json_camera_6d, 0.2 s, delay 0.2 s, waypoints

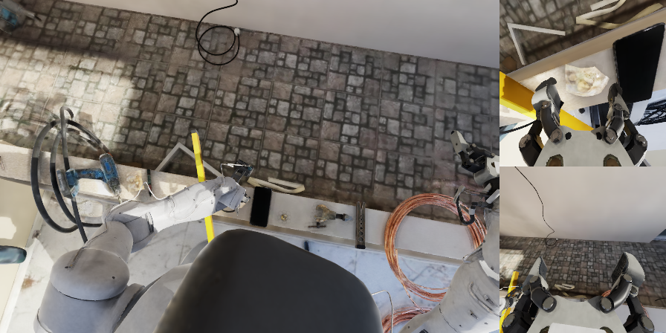R 479 -68 602, 9 -88 47, 100 10 -1, 120. L -51 109 1187, 9 10 99, 87 47 -13, 87. Camera 1214, 0 -25 -97
{"right": {"position": [0.479, -0.068, 0.602], "rotation": [0.040, -0.471, -0.881, 0.995, 0.095, -0.006], "gripper": 0.120}, "left": {"position": [-0.051, 0.109, 1.187], "rotation": [0.477, -0.878, 0.045, 0.874, 0.468, -0.126], "gripper": 0.087}}

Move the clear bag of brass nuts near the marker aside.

{"right": {"position": [0.479, -0.068, 0.602], "rotation": [0.040, -0.471, -0.881, 0.995, 0.095, -0.006], "gripper": 0.120}, "left": {"position": [-0.052, 0.116, 1.208], "rotation": [0.471, -0.880, 0.056, 0.879, 0.462, -0.118], "gripper": 0.048}}
